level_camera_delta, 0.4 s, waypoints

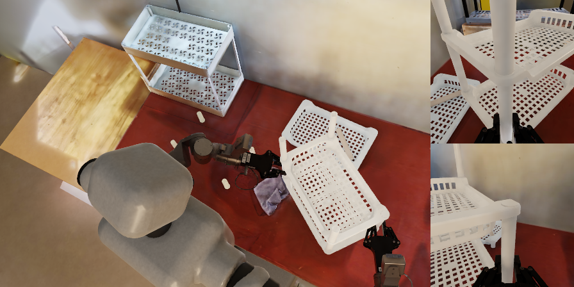R 239 1088 255, 8 9 99, 100 0 -8, 17. L -6 1088 437, 93 26 -24, -25 0 -97, 17. Camera 1240, -18 88 44, 98 20 0

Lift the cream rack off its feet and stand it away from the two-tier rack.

R552514434501510500483 L566515454500509500483
